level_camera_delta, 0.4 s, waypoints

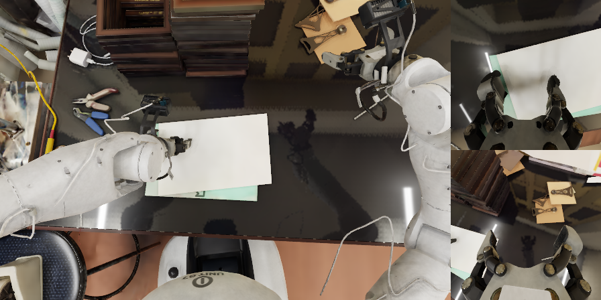R 265 545 334, -30 58 75, 93 2 36, 120. L -143 759 175, 14 92 37, 99 -10 -12, 85. Camera 775, 0 98 19, 100 0 0

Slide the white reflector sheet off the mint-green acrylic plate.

L516501501500501500499
